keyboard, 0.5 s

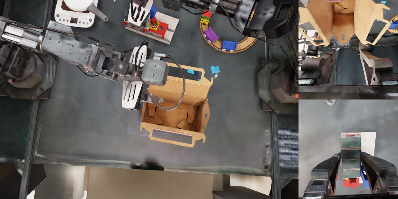R -37 834 470, -24 96 11, 36 -2 93, 36. L 39 649 159, 71 69 -14, 20 0 98, 49. Camera 928, 1 98 20, 100 -1 0

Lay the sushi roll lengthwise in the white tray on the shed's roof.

R> d1 f3 w2 x7
